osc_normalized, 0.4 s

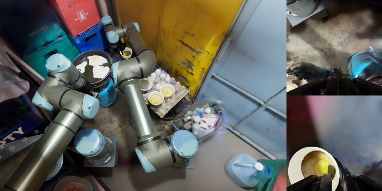R 800 175 208, -1 -19 -98, -5 98 -18, 17. L 241 233 477, 11 -13 -99, 46 89 -7, 0. Camera -165 -46 1232, 48 3 -88, 2 -100 -2

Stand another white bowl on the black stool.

[-0.094, -0.103, 0.273, 0.018, 0.006, 0.001, 0.46, 0.000, 0.000, 0.000, 0.000, 0.000, 0.000, 1.00]
